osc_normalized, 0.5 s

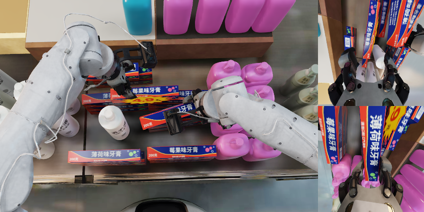R 474 -98 236, 18 27 -95, 93 28 25, 38. L 538 89 293, -1 -34 -94, -97 -21 9, 75. Camera 242 12 1127, 26 -1 -97, -3 -100 0

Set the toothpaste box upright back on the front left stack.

[0.021, -0.053, -0.126, -0.031, 0.373, -0.168, 0.67, 0.261, 0.233, -0.102, 0.213, -0.314, -0.150, -0.25]
